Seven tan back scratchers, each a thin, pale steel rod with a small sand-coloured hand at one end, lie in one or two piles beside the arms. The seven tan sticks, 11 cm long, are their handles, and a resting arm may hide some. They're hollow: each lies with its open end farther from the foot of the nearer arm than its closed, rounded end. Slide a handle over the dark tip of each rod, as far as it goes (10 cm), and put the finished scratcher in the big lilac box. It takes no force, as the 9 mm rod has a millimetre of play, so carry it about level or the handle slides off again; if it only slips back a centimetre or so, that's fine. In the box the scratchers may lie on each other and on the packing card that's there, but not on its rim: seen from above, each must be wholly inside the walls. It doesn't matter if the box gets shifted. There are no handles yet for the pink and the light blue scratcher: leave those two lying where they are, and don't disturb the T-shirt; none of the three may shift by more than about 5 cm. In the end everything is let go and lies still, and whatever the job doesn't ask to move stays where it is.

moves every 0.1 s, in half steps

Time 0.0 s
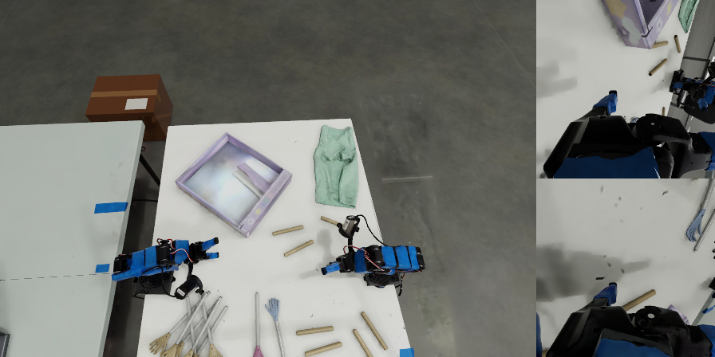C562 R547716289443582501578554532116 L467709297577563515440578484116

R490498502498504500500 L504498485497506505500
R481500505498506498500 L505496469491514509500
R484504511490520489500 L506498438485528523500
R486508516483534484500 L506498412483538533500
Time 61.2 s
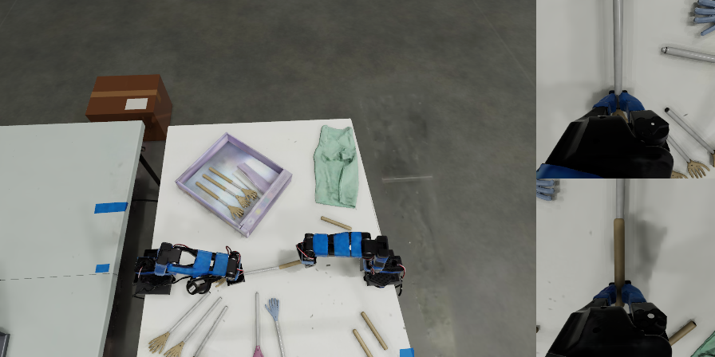C562 R530715295507600499522498402012 L478719281496600500479499598009

R494508499
R496510499
R496512501500498498490
R496504501500498500490
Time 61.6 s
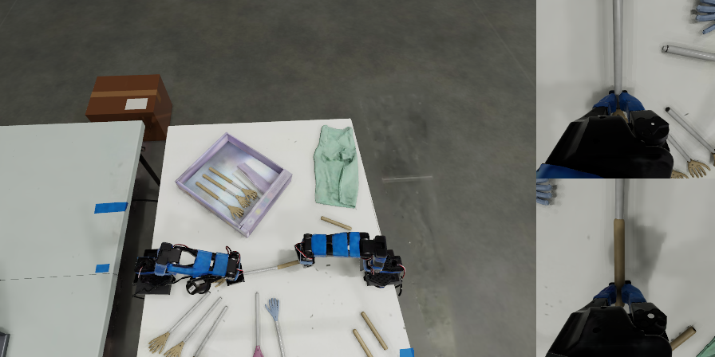C562 R529717295506600499522498403012 L477719281495600500479499598009

R494496501501498504490
R495498497502500512490
R496502490501502520490
R502506489501504520490
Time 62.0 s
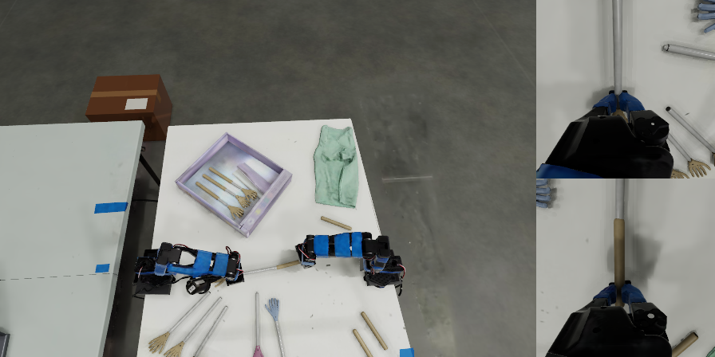C562 R528718295498600500522501402012 L477720281495600501479498598009

R501506492502504522490
R501504492502504522490 L504500499500500498492
R501502492500504522490 L506500501499500496492
R499500492502502524490 L506500501499500494492
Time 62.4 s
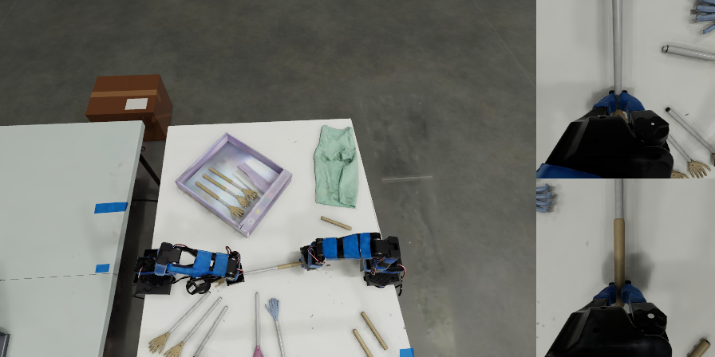C562 R529721294484599501518504402012 L478720281496600500479499598009

R497496494502500524490 L509502503499500494492
R491496495501498516490 L509500503499500494492
R483496495499500508490 L507500503499500494492
R485494494 L504500501
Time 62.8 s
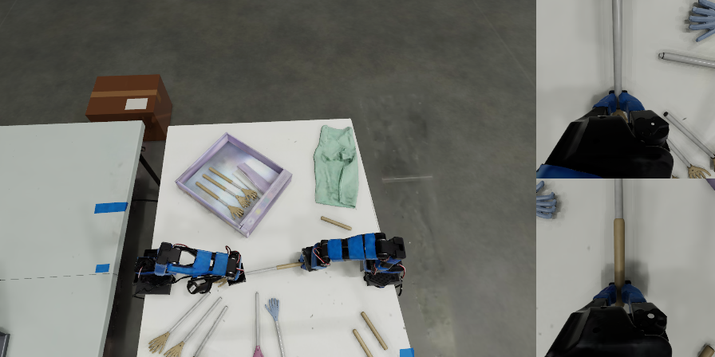C562 R528720294476597502517506402012 L479719281501600500480500598009

R489494496 L502500502
R489492498
R489492498
R489492498 L504498501
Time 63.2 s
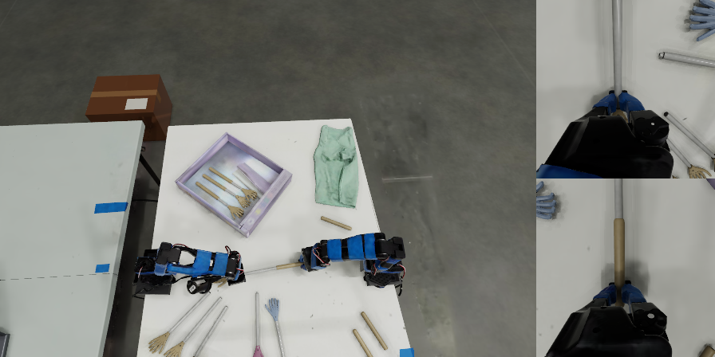C562 R528721294476597502517506402012 L479720281501600500480500598008

R489492496 L504498501
R493494497
R496496499
R498498498
R498498498
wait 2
R491502497500498498490 L504504501500500502492
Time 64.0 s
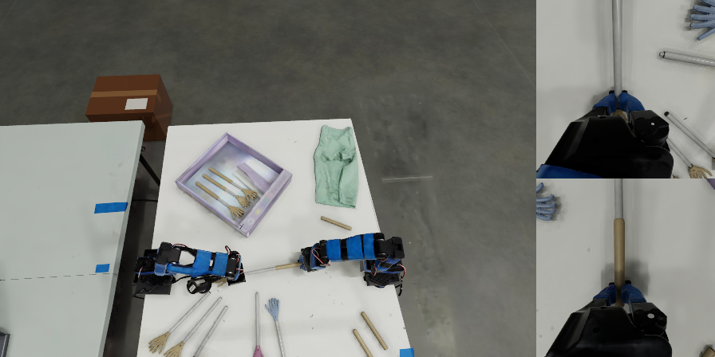C562 R527721294476597502517506402012 L479720281500600500480500598008

R487504494499498494490 L511508504501498504492
R477506494499500494490 L519510505
R473508494499500492490 L523510506
R477512496500500488490 L521514507
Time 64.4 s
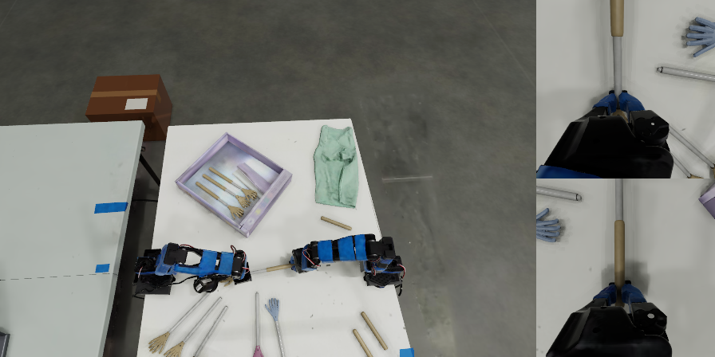C562 R520720292475597501518506402012 L484721282503600500480501598009

R479514495500500486490 L519514505
R487514496500500488490 L513512504
R491512497500502490490 L509512503501502506492
R498510498500502490490 L505510503501502506492
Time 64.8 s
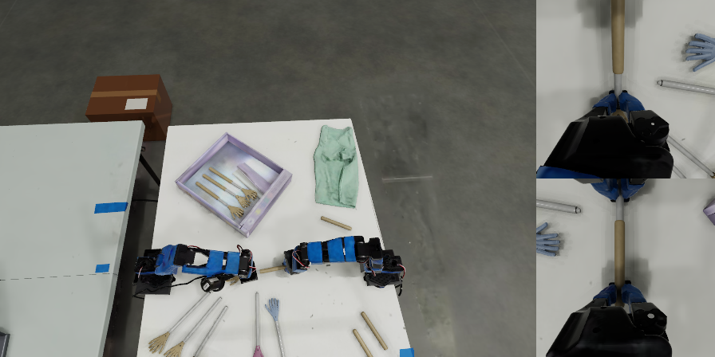C562 R515721291479598500518504402012 L488722282502600500480501598009

R502510500501502492490 L503508504
R502506500499500494514 L502504502
R504504499499500496514
R508502497499500496512
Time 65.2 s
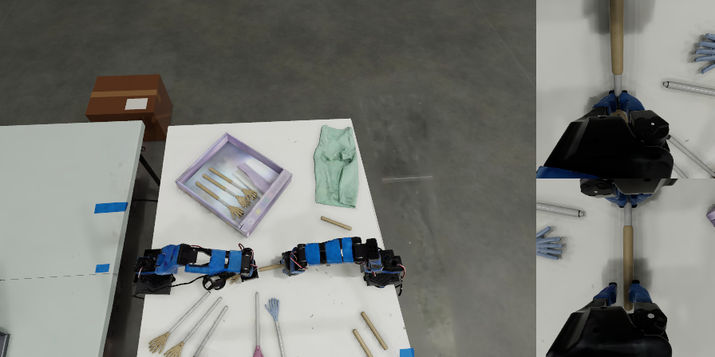C562 R514721290479598500519504402023 L487724284499600500479500598008

R512502502 L499502494
R509494505499502496500 L499500492
R507486505500502498500 L497500494
R508474499502496498500 L503490506500488498492
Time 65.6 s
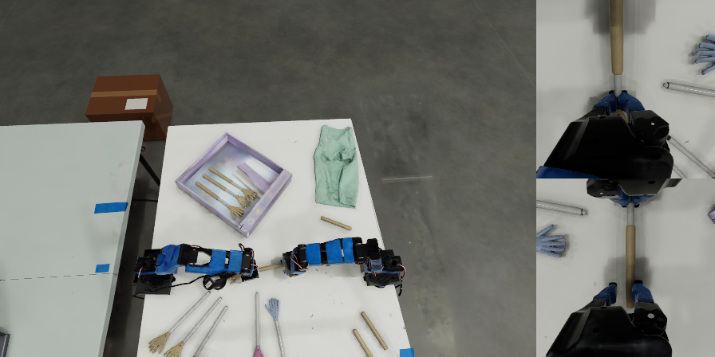C562 R515719290480598500520504402025 L488724284499600500478500597008

R511464490501488496500 L507478517499476494492
R524474460503468493500 L511464541498458490492
R536486433505452493500 L512454563498440490492
R552498411505436493500 L508454578499428492492
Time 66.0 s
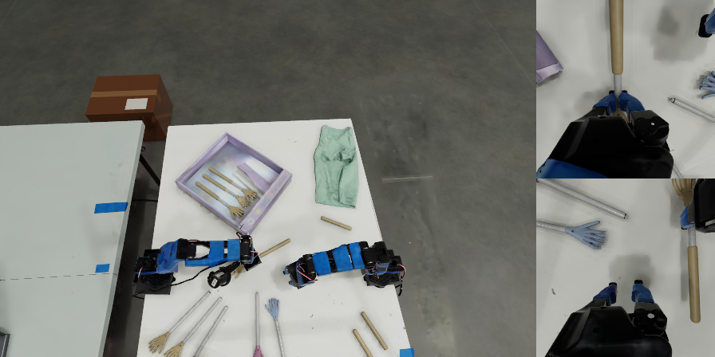C562 R519713278480598497546506411025 L489717293504600500446502584008

R561504399505424495500 L503456583499424492492
R573506401506418497500 L500454585498422486492
R581506410506418499500 L496450588499422480492
R589506423508418499506 L490466587499424484492
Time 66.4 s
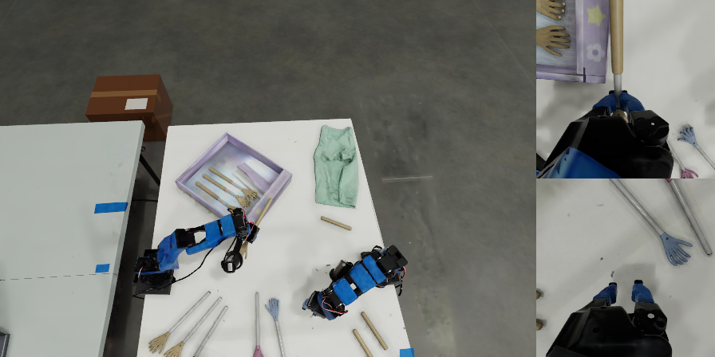C562 R533713257484598490588510453026 L489708310513599504410511542008

R595506434508418499506 L484484588498424488492
R595508448506422499505 L475496585494424491492
R595512458506424501500 L471500586494424491492
R587524474506432501500 L462502581495422493492
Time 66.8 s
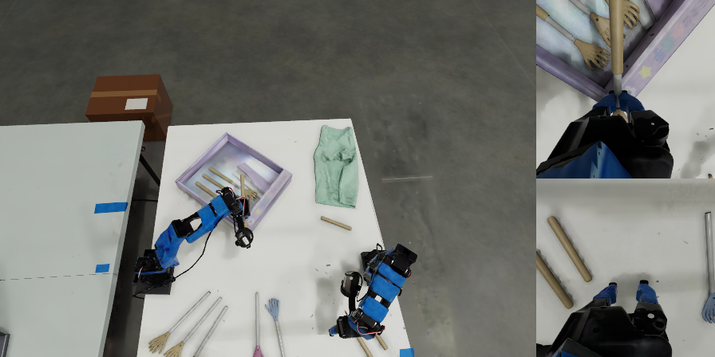C562 R552714245489598485599513509031 L484706327517598510403518486008

R579534485506438501500 L456502578493424493492
R567544499510450498500 L452502577494426491492
R558548505512458498500 L454500576500426486492
R540538512512470498500 L452508565498436488492
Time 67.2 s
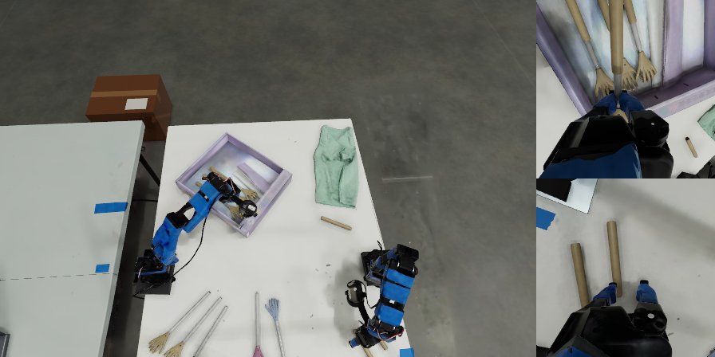C562 R565720241492598482589515543031 L475706343519597518426526438008

R524526512508482499500 L452510554496442490492
R510518515508492499500 L463510534497458494492
R505512515508498499500 L475508522499476496492
R500510514508502497500 L489504508500488498492
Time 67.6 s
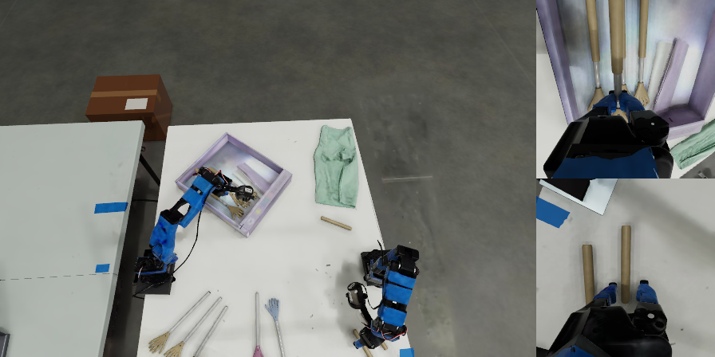C562 R567721241493598482586515549031 L469708350518596521445528421008

R500510514508502497500 L494500503
R500510514506502499500
R500510514506502499500
R500506510
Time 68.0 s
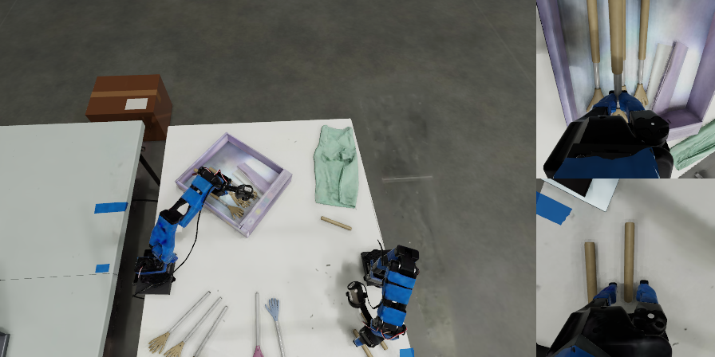C562 R568722242494599484586513549031 L469708350518596522446528421008

R499504506
R499504504
hold
hold
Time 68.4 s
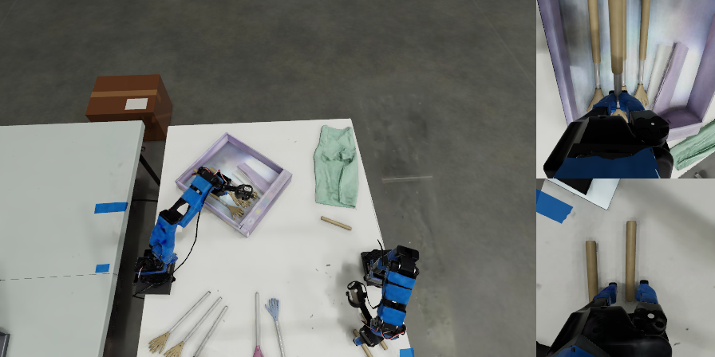C562 R568722243494599485586513550031 L469708350518596522446528420008

hold
R500512502 L500524498495502505492
R500524502 L499548496489506510492
R501526506 L497566494486506512492
R501520508 L497574494486504512492
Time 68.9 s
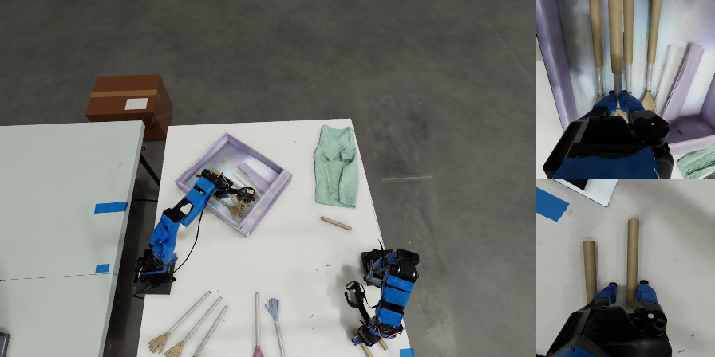C562 R568726243494598483586514550031 L469716350514598516444521420008

R496510503500502500500 L497552496491502508492
R490506502500506500500 L497530496
R490506504504506499469 L500508500502502500515
R491508506508506497469 L500500498500502500515
